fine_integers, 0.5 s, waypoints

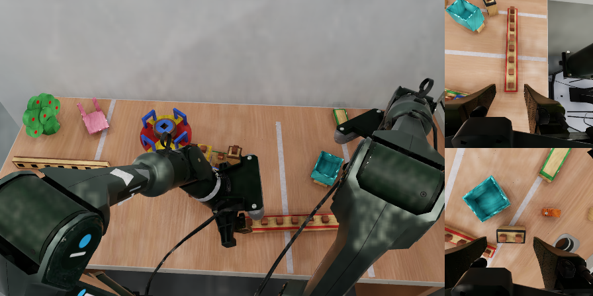R 296 -317 60, 0 0 -100, 53 -85 0, 85. L 194 -58 55, 4 -50 -86, -100 -9 1, 53. Camera -112 -31 712, 58 3 -81, 6 -100 0
29619,-31667,6009,30182,8680,-5,8508,19397,-5830,5529,20206,-18371,5416,5310

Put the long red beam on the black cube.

29614,-31675,6007,30178,8683,-10,8602,19605,-7765,1942,20182,-18401,5386,5338
